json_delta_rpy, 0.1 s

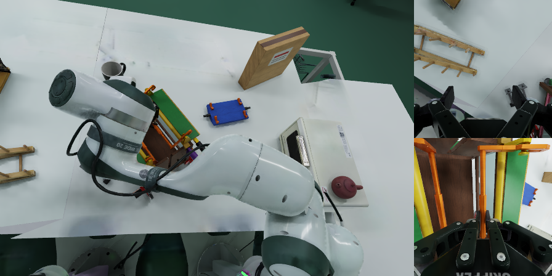R 494 65 238, 31 -39 -87, 54 -68 50, 11. L 470 520 354, 0 0 -100, 63 -78 0, 85. Camera 150 11 868, 43 -18 -89, -2 -98 19

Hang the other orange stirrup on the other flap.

{"right": {"position": {"x": -1.1, "y": 1.8, "z": -2.8}, "rotation": {"roll": -0.7, "pitch": -0.4, "yaw": 0.0}, "grip": 0.00}}
